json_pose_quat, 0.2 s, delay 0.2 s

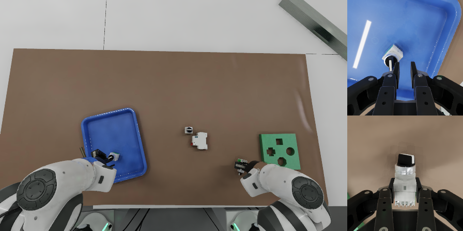R 341 -328 38, 1 -1 -100, 22 98 -1, 33. L 356 257 105, -3 -1 -100, -88 -47 3, 20. Camera 461 8 751, 15 -2 -99, 0 -100 2
{"right": {"position": [0.341, -0.328, 0.038], "rotation": [0.007, 0.111, 0.994, -0.006], "gripper": 0.033}, "left": {"position": [0.356, 0.257, 0.105], "rotation": [0.011, 0.857, -0.515, -0.009], "gripper": 0.020}}

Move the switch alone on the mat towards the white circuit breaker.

{"right": {"position": [0.397, -0.331, 0.051], "rotation": [0.001, 0.460, 0.888, -0.001], "gripper": 0.000}, "left": {"position": [0.358, 0.261, 0.103], "rotation": [0.003, 0.859, -0.513, 0.000]}}
